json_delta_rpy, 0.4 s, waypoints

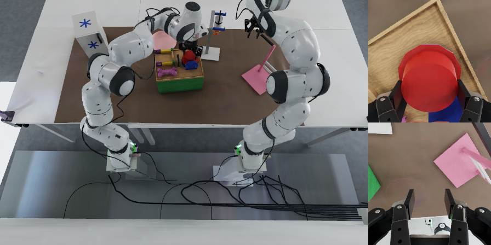R 543 -367 327, -9 -1 -100, -9 -100 2, 46. L 504 -21 200, 1 0 -100, -38 -92 0, 75. Camera -310 20 1193, 36 -1 -93, 1 -100 1

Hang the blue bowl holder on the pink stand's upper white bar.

{"right": {"position": {"x": -19.7, "y": 50.0, "z": 1.6}, "rotation": {"roll": 0.1, "pitch": -1.0, "yaw": -11.8}, "grip": 0.41}, "left": {"position": {"x": -1.9, "y": 2.7, "z": 76.8}, "rotation": {"roll": -0.3, "pitch": 0.6, "yaw": -0.1}, "grip": 0.39}}
